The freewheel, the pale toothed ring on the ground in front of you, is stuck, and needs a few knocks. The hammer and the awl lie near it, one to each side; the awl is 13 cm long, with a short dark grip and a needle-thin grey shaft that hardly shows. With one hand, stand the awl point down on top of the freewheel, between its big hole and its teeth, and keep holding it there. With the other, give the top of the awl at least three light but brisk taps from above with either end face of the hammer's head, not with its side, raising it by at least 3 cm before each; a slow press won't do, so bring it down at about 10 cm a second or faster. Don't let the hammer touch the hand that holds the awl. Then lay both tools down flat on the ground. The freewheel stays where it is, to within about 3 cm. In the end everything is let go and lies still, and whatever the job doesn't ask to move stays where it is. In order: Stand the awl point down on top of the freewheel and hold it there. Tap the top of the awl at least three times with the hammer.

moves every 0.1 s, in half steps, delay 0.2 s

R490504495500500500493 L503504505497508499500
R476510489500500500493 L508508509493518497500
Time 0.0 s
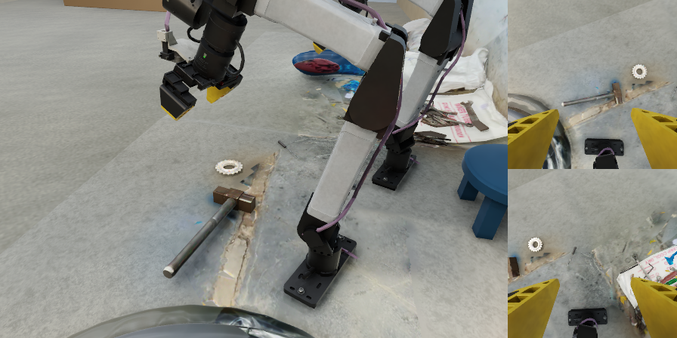C532 R551571531464589528561500579094 L470570415460588526555501583095

R462530481497502499487 L514520515488532496492
R454544479492506498491 L518530522484542494492
R455558481488514496488 L521540522481550493491
R456560487486518497493 L521548522481552493495
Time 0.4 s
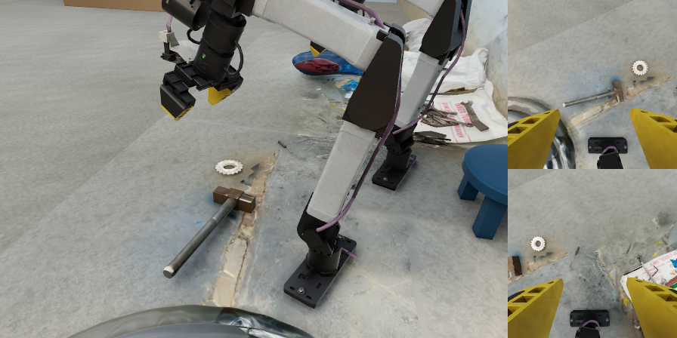C532 R547573529463589526559501581083 L470570416462589525559503580092

R460568490482522495490 L522552519481554493494
R463568490482524495493 L521554522481556493500
R463570490481524493491 L517554523482556495494
R466570488483524492494 L515556524485556495500
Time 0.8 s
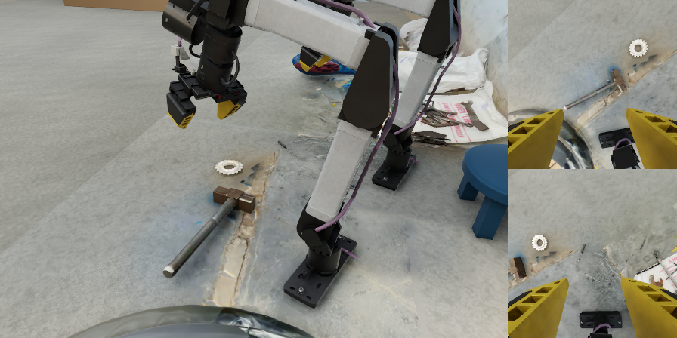C532 R541583524467592520562505578069 L473578418471593524577507564082

R466572488482524490492 L512558523485556495495
R469574489484524489494 L509558522486556497500
R471574488485524488492 L508560523486556497495
R474576488485522488494 L509562522485556498500
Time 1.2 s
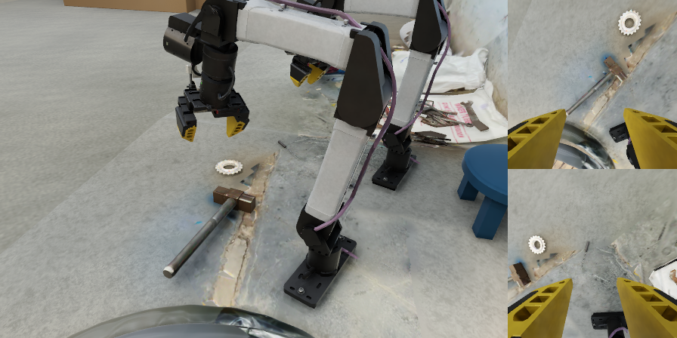C532 R535595522474596512570510571058 L476587420482596520591508541075

R474576488487522487492 L508566521485556498494
R475578490488522484494 L507568519485554498500
R475578487489522483500 L503572517485554498494
R478580488491522482500 L503574517483554499500
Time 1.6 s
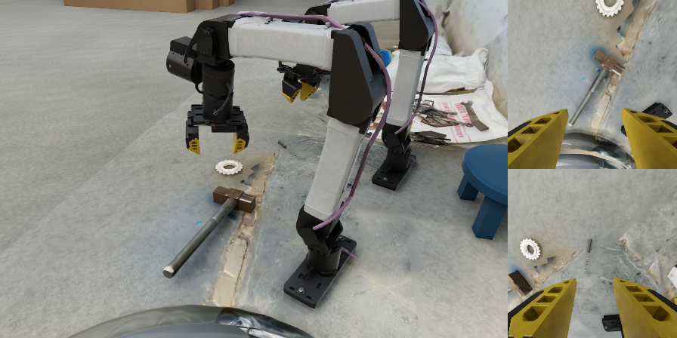C532 R530609519483598505578510562047 L479599423493599515599506511068

R483580487494522483500 L503578517483554499500
R486580490494520483500 L505582516483554499500
R489572490497518483500 L504580514486548500500
R492562495498516485500 L500572512488542500500
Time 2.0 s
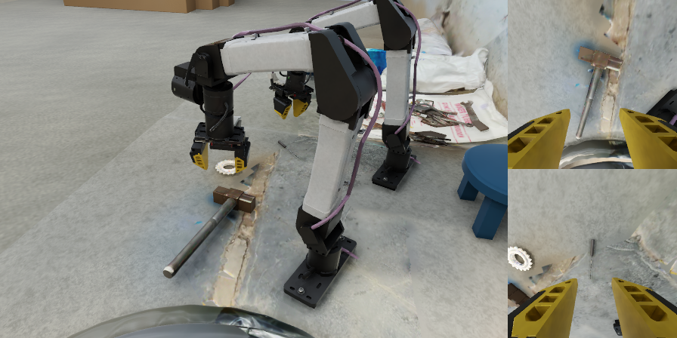C532 R526622517491600500584507554045 L481612425499600507599502485064

R495548496500512488500 L499558510491534501500
R500540496500510488500 L496546509494528502500
R505526497501506490500 L498528508496518500500
R507522496501504490500 L500526504496512500500
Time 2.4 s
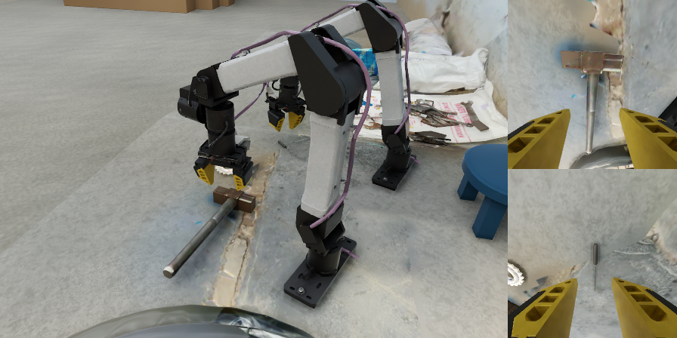C532 R523631516495600499587505548045 L482623427501600501594499465064

R510520496500504493500 L502524503497508499500
R511522495499502491500 L506526501
R513524494499502491500 L506526501
R511522495499502491500 L506524501
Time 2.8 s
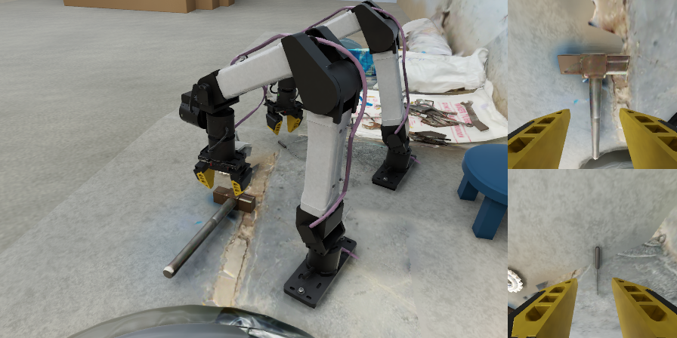C532 R522634516496600499588504546045 L482627428500600500592500460064

R510520494499500491500 L506524501
R510520494499500491500 L506522501
R512518493501500490500 L507518500
R512514493499500491500 L507512500
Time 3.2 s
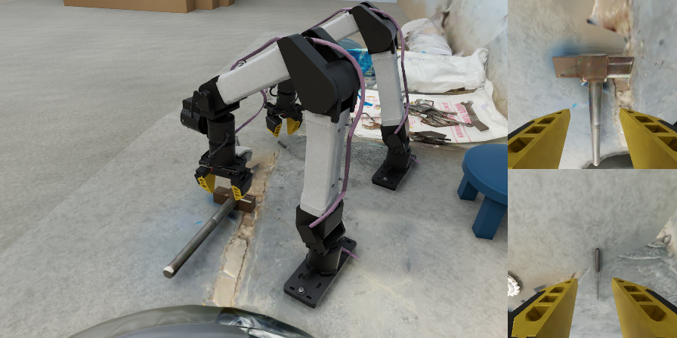C532 R522636517496600499589504546045 L482630428500600500592500460064

R513512494499500491500 L506508498
R514510496499500491500 L506506498
R516510495499500491500 L508506497
R516510495499500491500 L508506497
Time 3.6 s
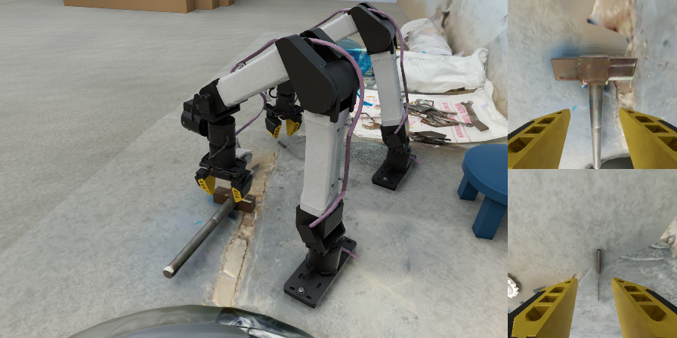C532 R521637516496600499589504546045 L482631429499600500591501459064

R514508496499500491500 L507504496
R511506495500500493500 L505502497
R510502496 L505502497
R506500498 L505500497
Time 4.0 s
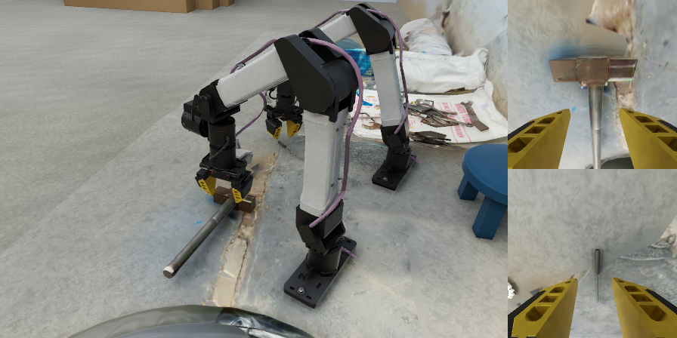C532 R522638516498600499589502546045 L482632429500600500591500459064

R504498500 L505500497
L502500496
hold
hold
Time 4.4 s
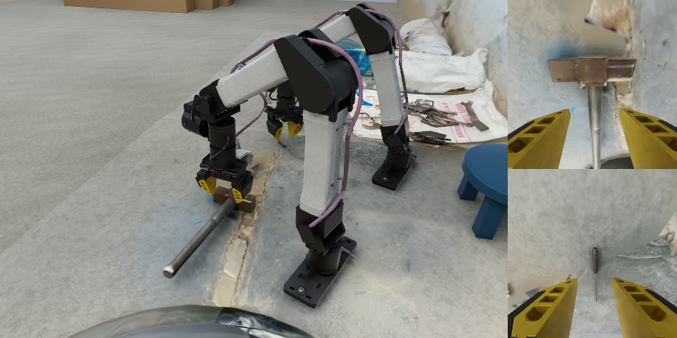C532 R523638516500600499589500546045 L482632429500600500591499459064

hold
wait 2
R499510503 L499516498
R499522506500498500500 L499532498
R497522507 L499530498
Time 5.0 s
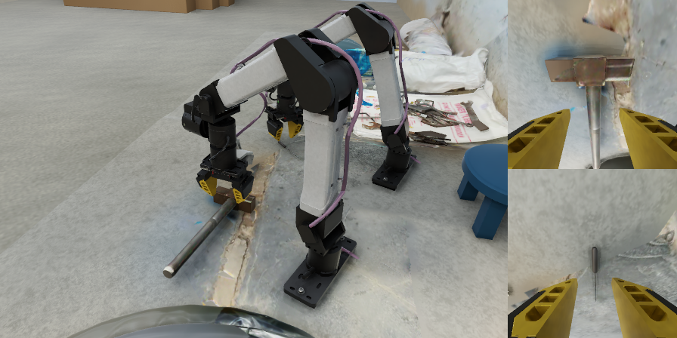C532 R523638516500600499589500546045 L483632428501600499591499458064

R494526509501498502495 L493530504502498503490
R494526509502498503495 L488524510504498507490
R494528509 L486526511506498506494
R491524508 L486524509506498506500
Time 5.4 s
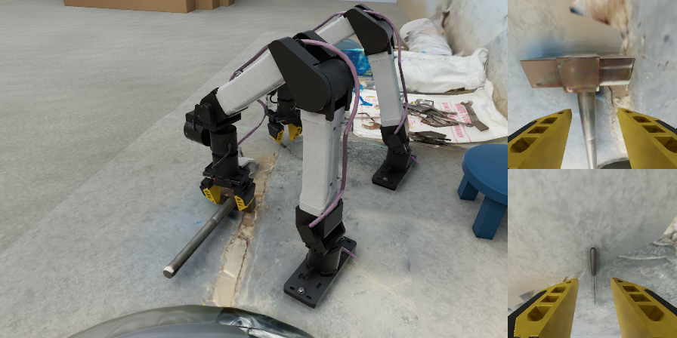C532 R524641515501600498589500546041 L484637427503600497591496458057

R489522509 L488520510506498506500
R491520508 L488516510506500506494
R493520507 L488518510505500504494
R493520507 L489518509505500504500
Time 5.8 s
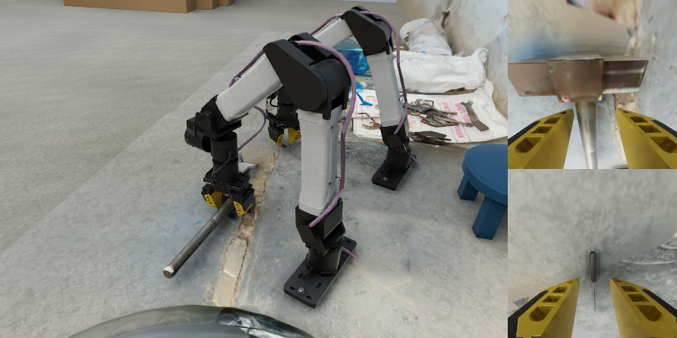C532 R524644515501600498589500546040 L484641427503600497591496458053

R493518507 L491516508503498505500
R494514509 L491508508505498504500
R494510509 L489504509505498504500
R494508506 L491502508505498504500
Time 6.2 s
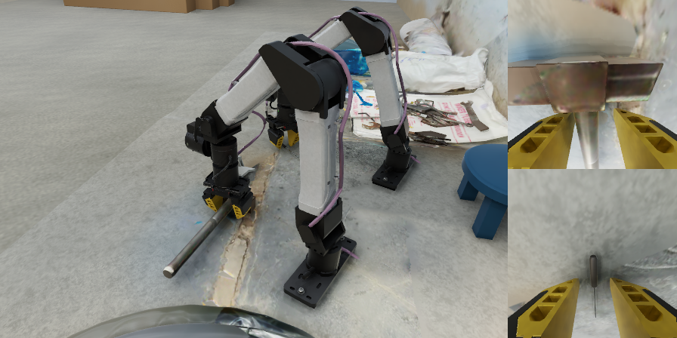C532 R524645515501600499589500546040 L484643427503600497591496458049

R494508506 L491500508
R496508505 L493500507
R496506505 L493500507
R495506503 L494500506
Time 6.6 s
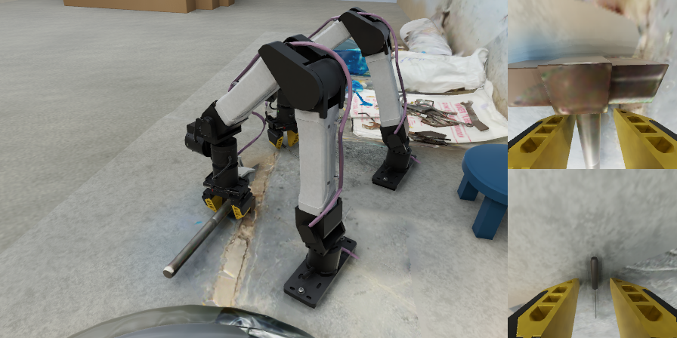C532 R523646516500600499589500546040 L484644427502600498591497458049

R496506505 L496500505
R496506505
R495506503
R495506503
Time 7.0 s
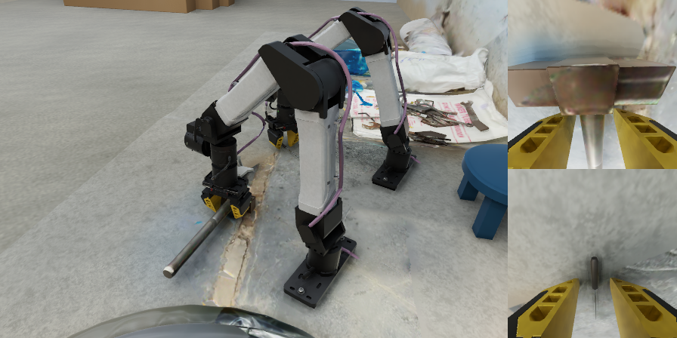C532 R523646516500600499589500546040 L483644428501600499591499458049

R495506503
R498506504
R498506504
R497506502
R497506502500498500460 L502500499500500500460
R498506504500498500460 L502500499500500500460
R498506501500498500482 L502500499500500500470
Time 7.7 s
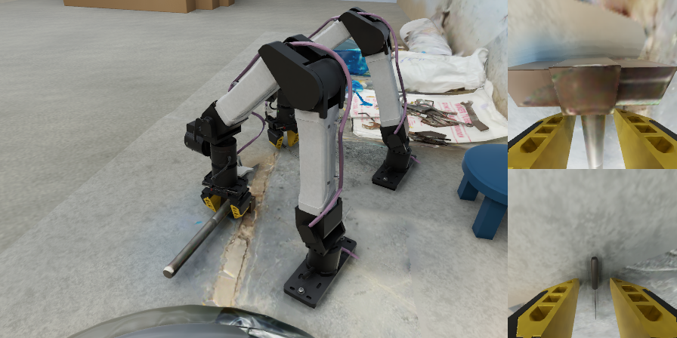C532 R523646516500600499588500547029 L483644428501600499591499458040

R500506500497500499493 L504500500499500498480
R500506500497500499493 L503500498499500498480
R501506497497500499493 L503500498499502498481
R501490497 L503488498
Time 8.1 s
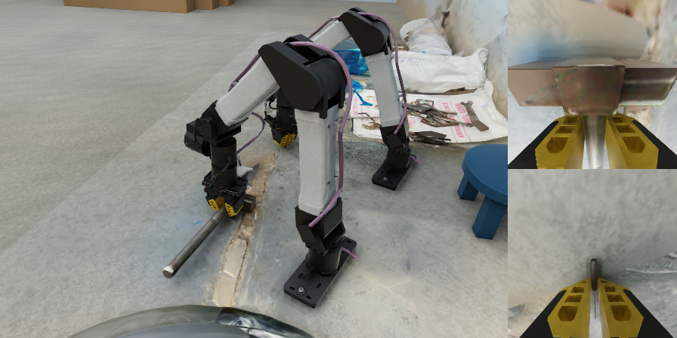C532 R523646516500600500588500548008 L482644428500600499591500459021

R502476499 L503476498
R500448500 L504448500
R499420498 L503420498
R486402492495496515493 L498400511509504506490
R479392485495492529492 L481384533526506522490
R473392477491488541493 L471380551537510533490
R466396472489484550492 L471382559544512536490
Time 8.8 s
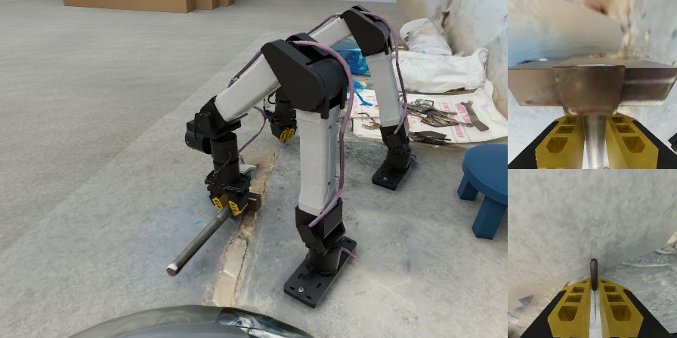C532 R522640516500600499587501549008 L486640426505600495591493459020

R463412467488480552492 L472390565546514535490
R459426465489478554492 L472394572547516534490
R454430465490476556492 L472398575549518536490
R447426469492474559492 L469398579552518538490
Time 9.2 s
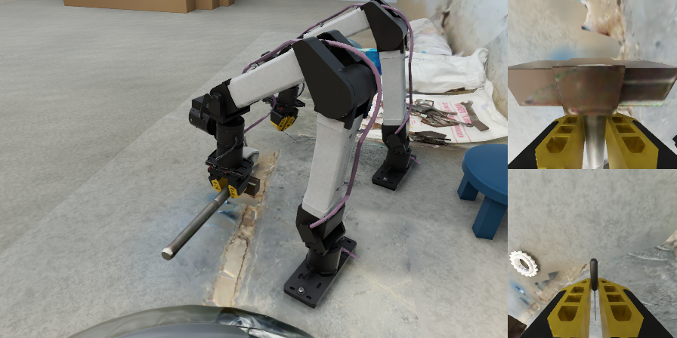C532 R519630514484599495583517554008 L484630428495600506590507457020

R444426471495474563492 L464396582556518543490
R442424473496472564492 L462396586558518546490
R443426470498470565492 L461396588558518546490
R441424471499470567492 L459392592560520547490
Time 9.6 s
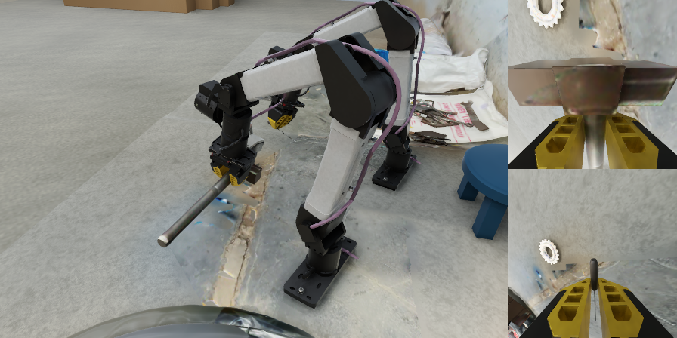C532 R514625509463592486570537561008 L485622433486597520585522453021

R441424471501468566492 L456386594563520550490
R440422472502468567492 L453378598565520554490
R452426481504476554492 L454382588559516548490
R454426479505474556492 L453376591562518549490
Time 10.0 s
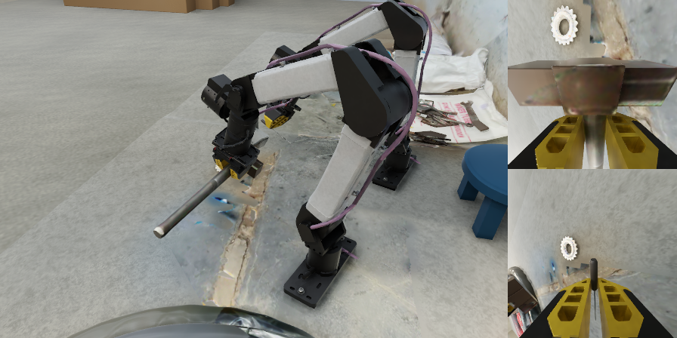C532 R509623505446581479552552568008 L485619437479592532579535451021

R464428485504480544492 L454382584557514545490
R462428481506478551492 L454374588560516550490
R469432484505482542492 L455376583555514546490
R475436487504486536492 L455376578554512544490
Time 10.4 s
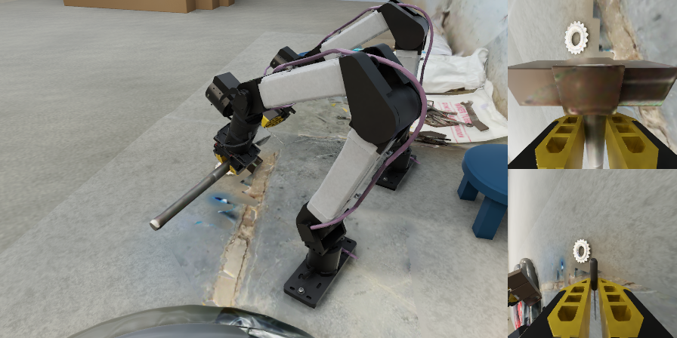C532 R504621503436572473536559572008 L484618440475588541574545450021

R480436491504490528492 L456376573549510540490
R486442492503492524492 L458380569548508538490
R479440485504484533492 L457368577555512546490
R481442486504486533492 L458370576555512546490
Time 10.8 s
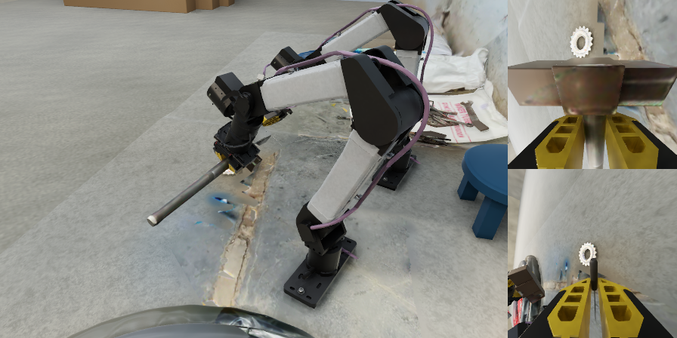C532 R502620502431566471528561574008 L483617442473585545572549450021

R484450489504488528492 L459376573553510542490
R479454485504484533492 L460380575553512542490
R471454480505478542492 L459382578556514547490
R465454475508472550492 L459374585560518554490
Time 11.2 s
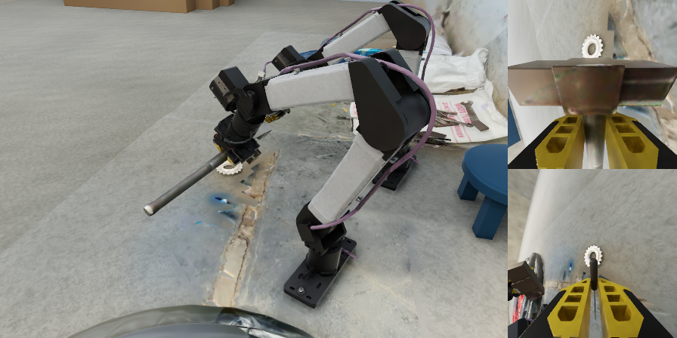C532 R500617501427560468519563575008 L483612445469579553567557453021

R471458480507476541492 L459372578558516551490
R477466486505484530492 L459368571553512547490
R485472491503490519492 L460368563550508542490
R492478491501492513492 L461372558546506539490
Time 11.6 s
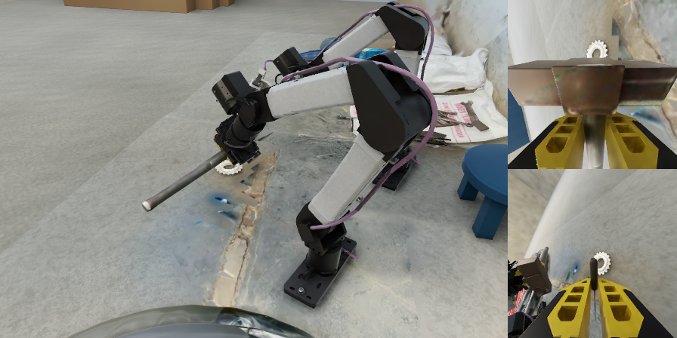C532 R497614499421549463503563578008 L482613449468574559561564453021

R484480486504484521492 L462368564552510545490
R486482485503486519492 L464370563551508543490
R479484482505480527492 L463366568555512550490
R477484479508476535492 L464370570556514552490
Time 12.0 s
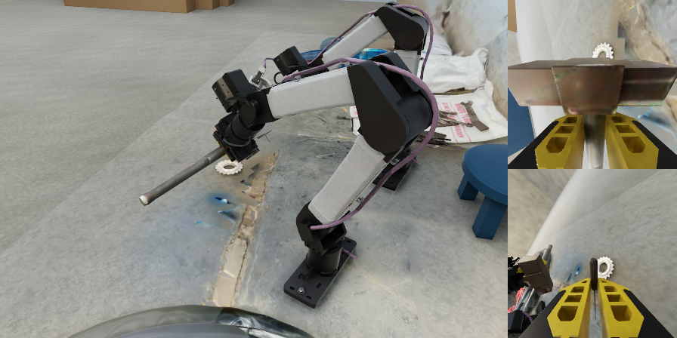C532 R495612498419544461495562579008 L481610450466570563558568455021

R471482476511470543492 L465372572559514555490
R468480473514468548492 L465368572560514557490
R476476477512476537492 L465368565555512550490
R477472474513474539492 L465362565556512552490
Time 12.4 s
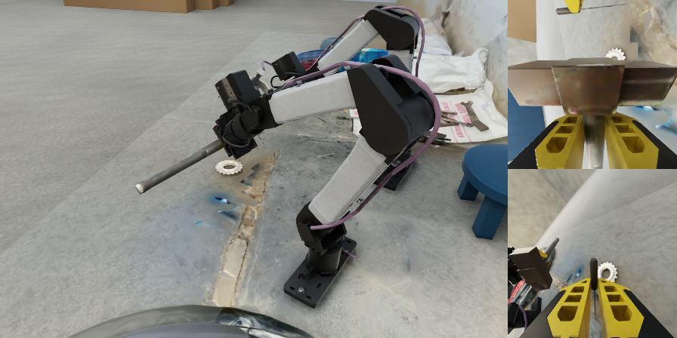C532 R492613497418535454480558579008 L481608455464561571550577459021

R484472479510480531492 L464370556552508548490
R481480477512476535492 L467374556553508550490
R477482474513474539492 L469376555553510550490
R472484470516470544492 L469374560555512553490
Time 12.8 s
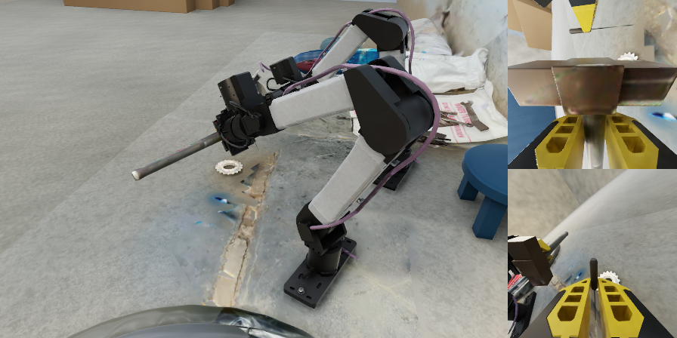C532 R489612495419525448465551579008 L480605458463552577542584464021

R469482470518468548492 L471368559559512555490
R474472478516476540492 L473364550554508551490
R476468480518474543492 L473360548556508552490
R483468485514482534492 L476360541552506548490
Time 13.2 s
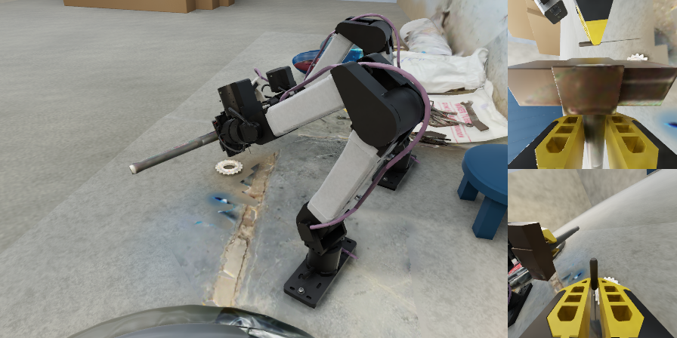C532 R486615492423516438448540576008 L479605462463543582534589468021

R478480481516478537492 L477362543554508551490
R480490480517478534492 L480368539553506550490
R478494481517476534492 L480372539553506550490
R482494483516478533492 L481372533552506548490
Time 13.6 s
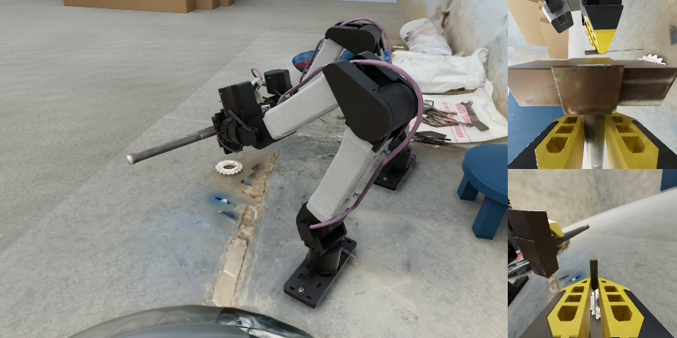C532 R484614490427508432436526572008 L478603465464535586526593473021

R488490484513484527492 L482368528550504546490
R490492488511486524492 L484366527549504544490
R491496486511486521492 L483368525549502544490
R488500489510486520492 L483374525548502543490
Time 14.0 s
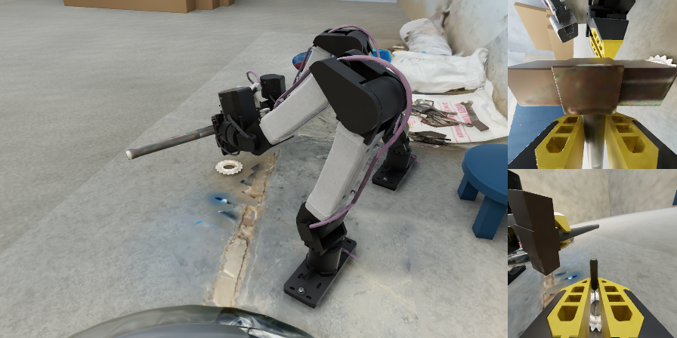C532 R482615488432504426427513567008 L477604468465530589521595476021

R489500490508490516492 L483378522545500540490
R492496491505492511492 L485378517543500539490
R493494493503496508492 L486376516542500537490
R493490493502496506492 L485376514542498537490
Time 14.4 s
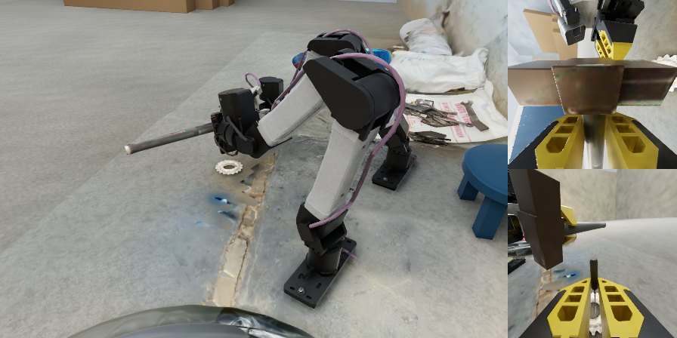C532 R481617488436502423423505564008 L477603469466526590518596479021

R491492494 L485380514541498535490
R491494494 L484384512540498534490
R492496495 L486392511536498531490
R496498498 L488400510534498528490
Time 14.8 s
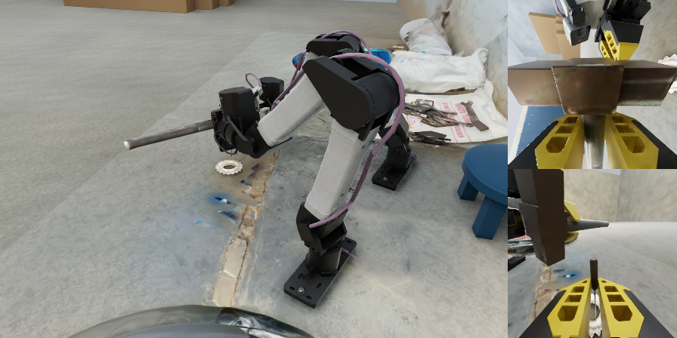C532 R481616487437500422422501563008 L476600470465522591515597482021

L489408509530498526490
L491416508528498522490
L492426505526498522490
L493434504522498519490
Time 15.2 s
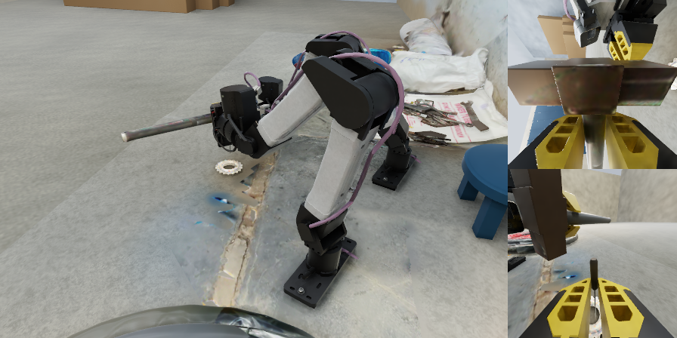C532 R480615486438500422422501562008 L476597470465516592511598487021

L494446502517498515490
L496460500513498513490
L497472499508498509490
L499482498506498506490
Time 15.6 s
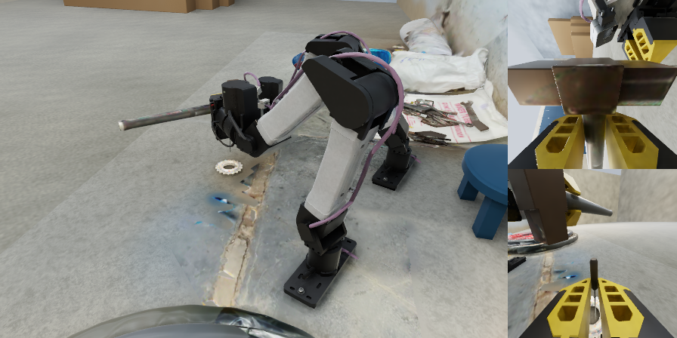C532 R480616486438500422422501562008 L475591471464507593505600494021

L499486498506498506490
L499486498506498506490
L499486498505498504490
L499488498505500504490
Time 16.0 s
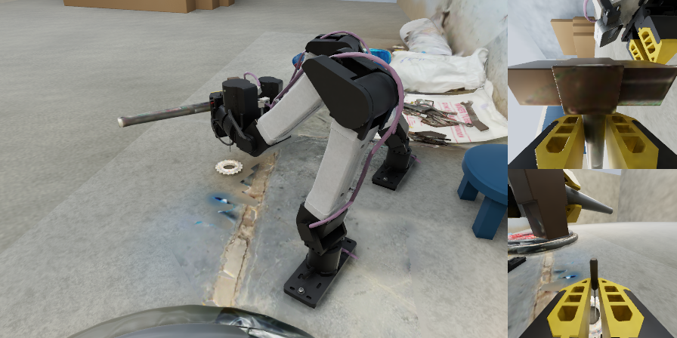C532 R480616486438500422422501562008 L475589472464506593504600495021

L499488498
L499488498
L499488498
L499488498
L499488498
L499488498503498505490
L500488500
L500488500
L499488498
L500488500
L502488499
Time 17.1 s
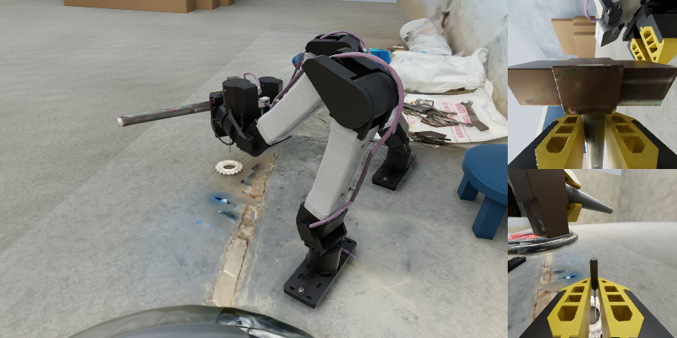C532 R480616486438500422422501562008 L475589472463505593504600496021

R498504504 L496488512
R497506507 L491488523
R497510507 L482488542503502505490
R499514506 L475486554503502505490
R500512504 L478486547505500504490
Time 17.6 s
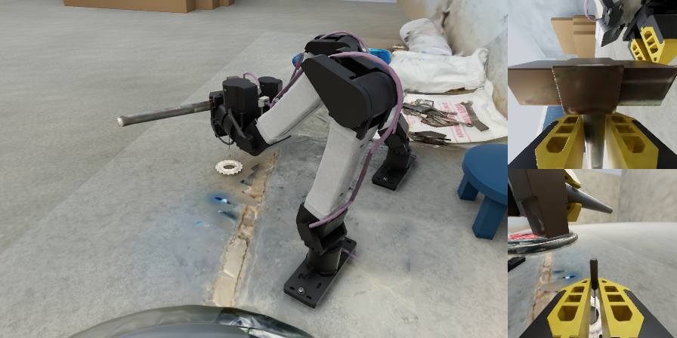C532 R480616487438500422422501562008 L474589473463506593504600495021

R500510504 L482482540506500506490
R500506504 L485482533506500506490
R500504504 L484480531506500506490
R500504504 L488480529506500506490
